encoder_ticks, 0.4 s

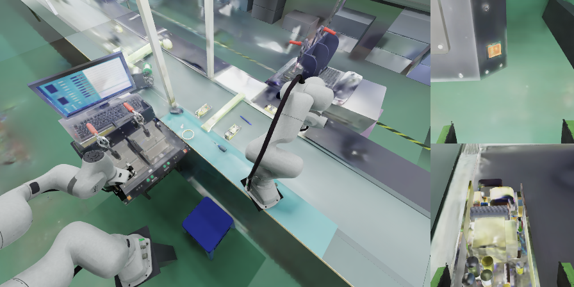R joints -53 50 -19 -105 90 100 -151, 403 -852 -5, 86 32 -39, 34 -94 -1, 87. L joints -50 -39 42 -171 43 125 24, 262 346 112, -6 18 -98, -94 -35 -1, 88. Camera -204 11 1035, 47 -24 -85, -45 -89 0
1447,2620,1827,853,3069,3185,330,87,1482,1607,2526,98,2536,3467,2325,88

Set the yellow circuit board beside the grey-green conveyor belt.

1451,2609,1824,841,3068,3186,327,88,1482,1607,2526,98,2536,3467,2325,87
